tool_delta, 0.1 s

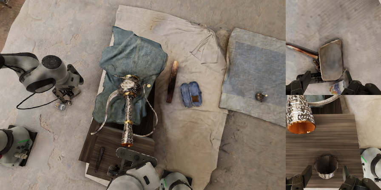R -42 667 -167, 2 100 -1, 96 -2 -28, 63. L -445 982 187, -22 96 -18, 65 1 -76, 70. Camera 1045, 0 99 17, 100 0 0

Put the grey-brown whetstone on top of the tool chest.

R498497521502501498501 L506505528499499500499
